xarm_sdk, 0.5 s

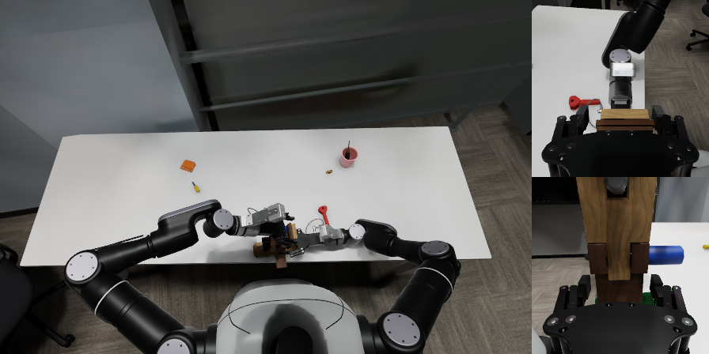R 304 -32 74, -7 100 0, 100 7 -2, 62. L 309 -46 235, 5 -84 -54, -100 -7 2, 65. Camera 59 29 1159, 43 0 -90, -5 -100 -2
right.set_servo_cartesian([304.0, -32.0, 74.0, -85.5, -89.0, -0.5])
right.set_gripper_position(801)
left.set_servo_cartesian([308.7, -45.6, 235.3, 177.9, -57.4, -84.4])
left.set_gripper_position(838)

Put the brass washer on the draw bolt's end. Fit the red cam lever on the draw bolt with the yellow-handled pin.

right.set_servo_cartesian([319.8, -76.8, 96.3, -133.7, -83.9, 42.5])
right.set_gripper_position(783)
left.set_servo_cartesian([313.1, 12.6, 277.8, 184.3, -53.4, -91.7])
left.set_gripper_position(804)
